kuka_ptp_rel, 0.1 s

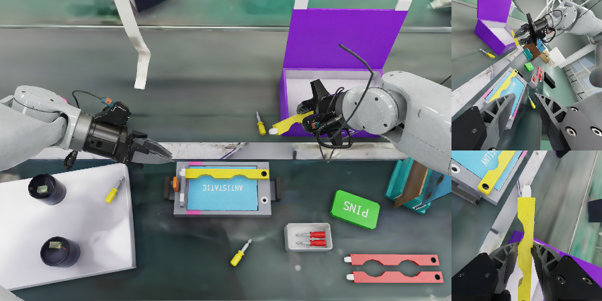R joints 47 -41 -65 -104 35 -6 31, 482 -188 139, 34 38 -86, 79 38 48, 25. L joints 131 51 -94 -99 -119 7 -67, 354 120 193, -12 -89 -44, -69 -24 68, 34. Camera 96 -2 859, 38 0 -92, 1 -100 1

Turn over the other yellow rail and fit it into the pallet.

R: PTP_REL {A1 0.92, A2 4.52, A3 -1.49, A4 -4.18, A5 -7.80, A6 -2.41, A7 -6.28}
R: GRIP(11.9)
L: PTP_REL {A1 2.60, A2 -1.97, A3 -1.17, A4 -1.16, A5 -5.07, A6 0.77, A7 -0.08}
L: GRIP(34.0)
